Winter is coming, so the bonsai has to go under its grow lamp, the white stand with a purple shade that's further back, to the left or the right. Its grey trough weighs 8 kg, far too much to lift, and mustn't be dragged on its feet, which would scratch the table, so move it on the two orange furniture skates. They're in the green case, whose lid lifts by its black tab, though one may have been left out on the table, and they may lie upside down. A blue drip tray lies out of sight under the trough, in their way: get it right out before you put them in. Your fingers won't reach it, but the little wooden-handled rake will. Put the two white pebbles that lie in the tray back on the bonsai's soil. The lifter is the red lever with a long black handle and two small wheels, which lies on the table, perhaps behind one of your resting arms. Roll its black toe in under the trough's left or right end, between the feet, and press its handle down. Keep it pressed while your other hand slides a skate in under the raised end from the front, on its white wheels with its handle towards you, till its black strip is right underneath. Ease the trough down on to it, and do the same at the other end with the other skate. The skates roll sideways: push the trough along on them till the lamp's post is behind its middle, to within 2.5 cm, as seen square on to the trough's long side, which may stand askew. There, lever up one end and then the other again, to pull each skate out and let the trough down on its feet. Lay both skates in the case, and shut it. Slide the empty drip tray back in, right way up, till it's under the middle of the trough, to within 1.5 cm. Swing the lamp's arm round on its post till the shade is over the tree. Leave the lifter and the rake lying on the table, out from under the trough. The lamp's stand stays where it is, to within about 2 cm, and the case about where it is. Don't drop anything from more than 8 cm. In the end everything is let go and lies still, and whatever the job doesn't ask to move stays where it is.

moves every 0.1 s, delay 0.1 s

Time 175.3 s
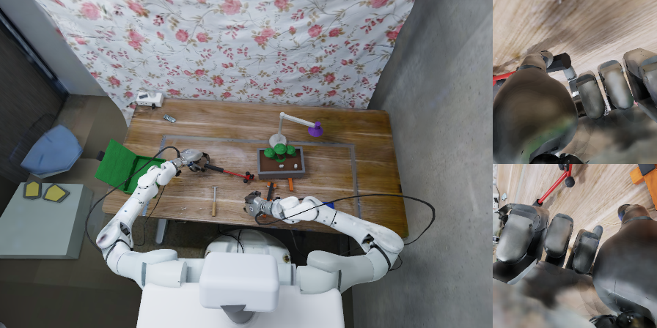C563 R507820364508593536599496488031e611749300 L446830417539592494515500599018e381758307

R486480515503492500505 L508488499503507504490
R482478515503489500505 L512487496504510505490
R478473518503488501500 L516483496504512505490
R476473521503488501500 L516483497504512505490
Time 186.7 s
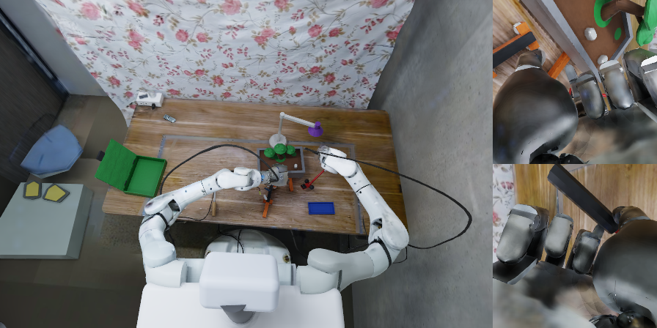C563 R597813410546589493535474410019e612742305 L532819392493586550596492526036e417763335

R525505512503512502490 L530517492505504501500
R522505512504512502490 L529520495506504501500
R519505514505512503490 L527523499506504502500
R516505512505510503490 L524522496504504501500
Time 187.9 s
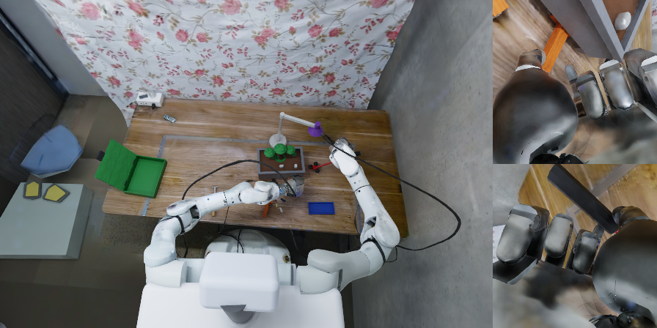C563 R614819421534594491498491400019e608748308 L551835391495577564598492517036e434769333

R500508503501504501490
R499508503502504502490
R500507502501503501490
R500505500
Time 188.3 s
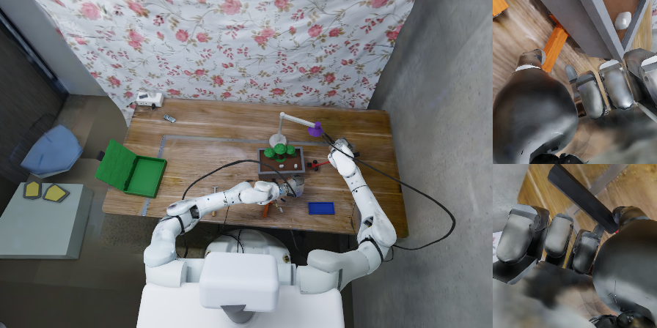C563 R614821422532594491493493401019e607750308 L551835391495577564598492517036e434769333

hold
hold
hold
R492506499500499499490 L500508502501501500500
R484511499499499497490 L499516503501502501500
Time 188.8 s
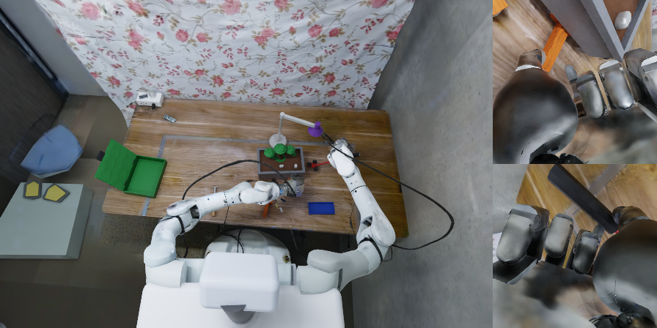C563 R614822423532594491492494401019e606751309 L551835392496577564598492517036e434769333

R476511498 L498520501
R474506498500499498490 L499518500
R476502499 L500510499500501500465
R474504498500499501490 L500505498500500500465
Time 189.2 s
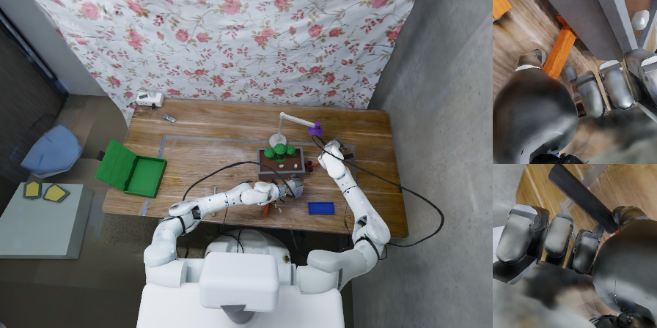C563 R606824423536593491492494401019e604754310 L551841393496576565599492515025e436769333

R485510498499499507490 L500502498500500500490
R497514499499500512490 L500502498500500500490
R508516499499501514490 L499502499500500500490
R509516499499501514490 L499502499
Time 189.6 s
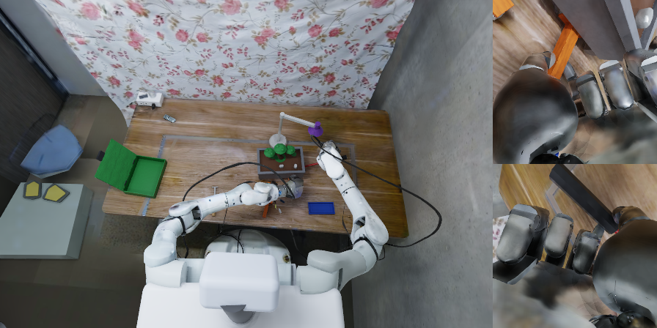C563 R600829423524597491494492400019e603755310 L551841393496576565599492515013e436770332

R508516499499501514490 L500501498
R507517498499501513490 L499502498
R506514498499501508490 L499501499
R506512498499501507490
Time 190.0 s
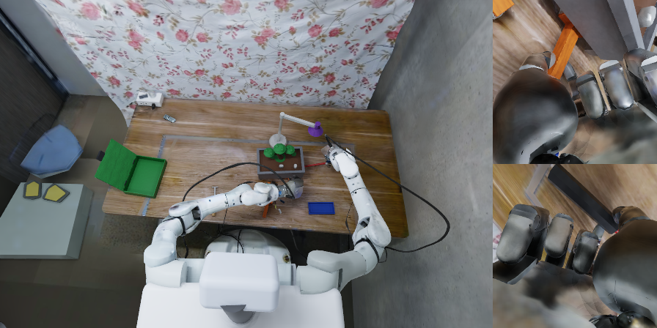C563 R601834423505600491496492400019e604754309 L551842393497576565599492515013e436770332

R505512498499501507490
R505512497499501506490
R505510497499501505490
R505510497498501505490
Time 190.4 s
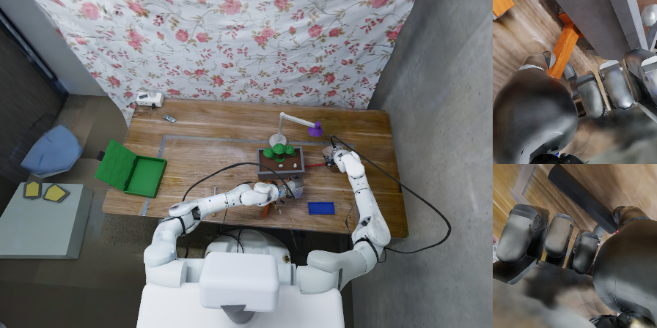C563 R601837423495599491497491400019e603754310 L551842393497576565599492515013e435770332

R504511498498501505490
R504511498499501505490
R505509497499501503490
R505507497
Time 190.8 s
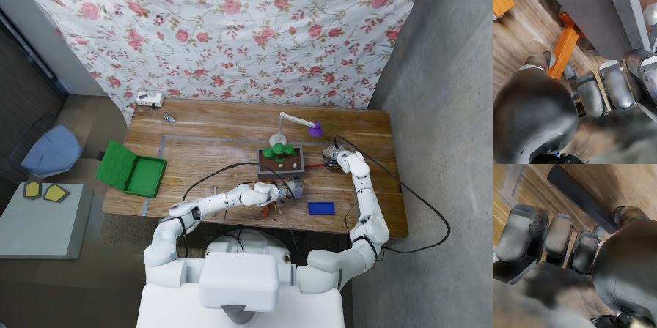C563 R601839423487599491498491400018e602754311 L551842392497576565599492515013e435770332

R505505497
R505505497
R505505497
R505505496
R505505496
R505505497
R505505497
R505505496
R505505496
R505505496
R505505496
R505505496
R505506496 L502500489
R505506496 L503500477
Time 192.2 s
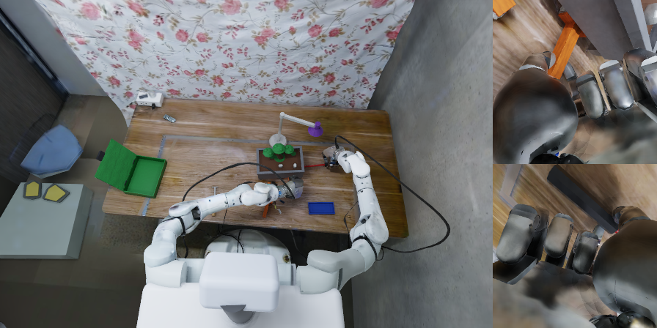C563 R600839423486599491498491400018e602754312 L551842392496576565599492515013e435770332

R505505496 L505500466
R505506496 L505500462
R505506496 L504499473
R505505496 L504499473
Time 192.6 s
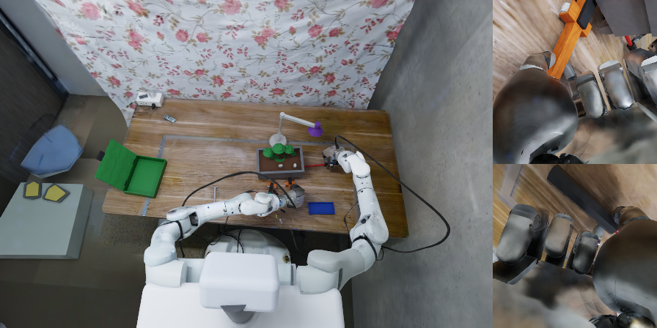C563 R601839423486599491498491400018e602754312 L551842380496576565599493515013e432774328

R505506496 L504498470
R505506496 L505498474
R505506496 L505498475
R505506496 L503498474
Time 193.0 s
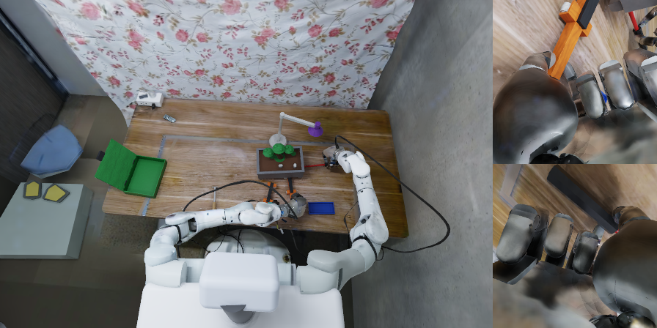C563 R601839423486599491498491400018e602754312 L552842369496576564599493515013e431777324

R505506496 L505498472
R505506496 L506498475
R505498496499501493490 L503498488
R506490496500501487490 L502498496
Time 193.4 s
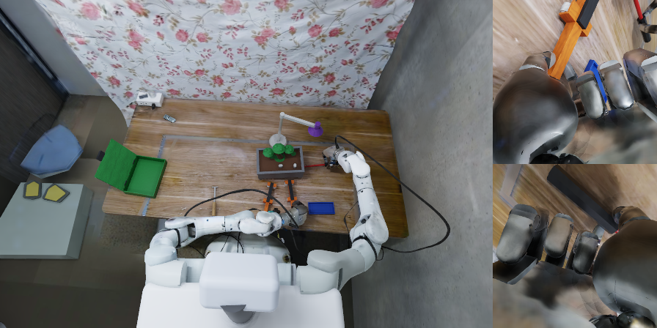C563 R601839423488599491498491400018e602754311 L552842360496576564599493515013e430779321

R505488496500500486490 L501498501501500500523
R504490495500500487490 L501498502501500500523
R503490495500501488490 L501497502501500500515
R502490495500501488490 L501497501
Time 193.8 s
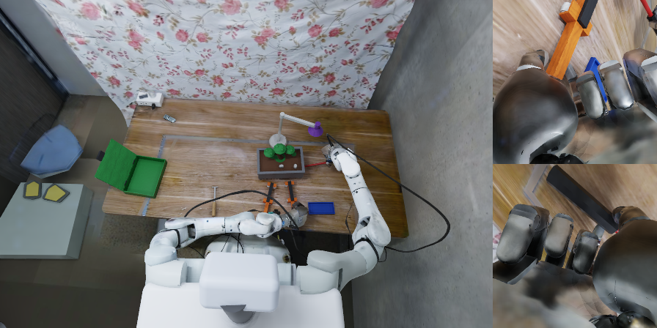C563 R601833424503600492496492400018e604754309 L552842359496576565599493515028e430779321

R501490495499501487490 L501498501
R500491495499501487490 L501499501
R499491495499501486490
R499491495500500484490
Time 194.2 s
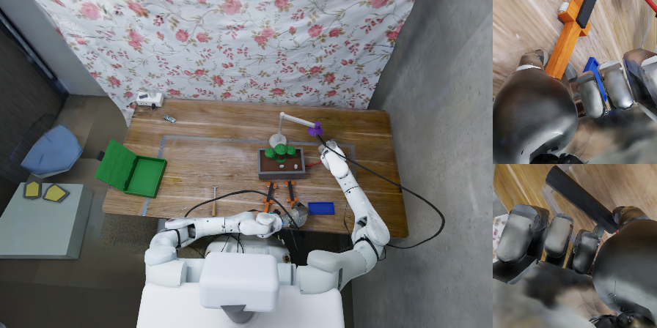C563 R600827424523597492494493400018e603754310 L553842359496576565599493515030e430779321

R498491495500500485490
R497493495499501487490
R503496499500500493490
R514499501
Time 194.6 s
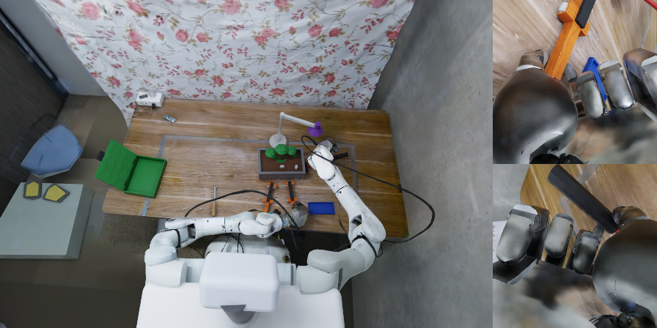C563 R600823422541591491492494401018e601755312 L553842359496576565599493514030e430779321

R524500501500500498490
R518499500
R513499500
R512499501
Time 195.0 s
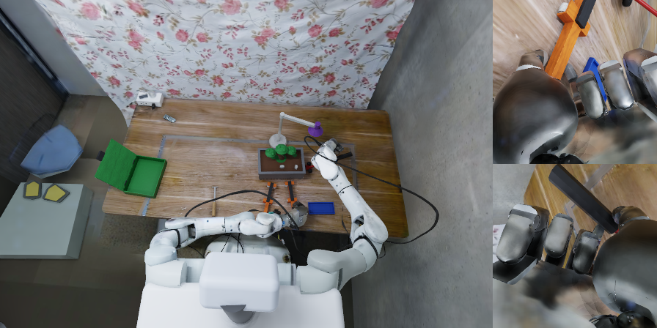C563 R606823422543590491492494401018e603754311 L553842360496576565599493515030e430779321

R513498501
R511498501
R509498501
R509498501
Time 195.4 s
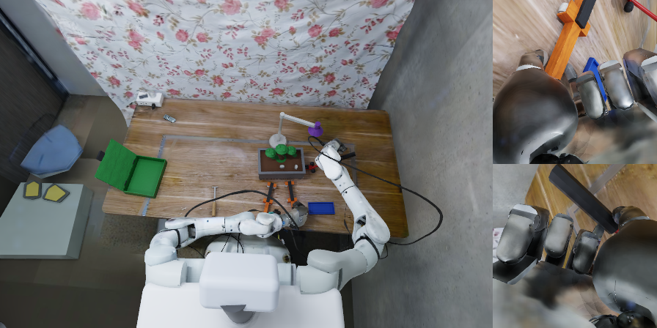C563 R610823422543590491492494401018e604753310 L553842360496576565599493515030e430779321

R509498501
R508498501
R505498501
R502498501
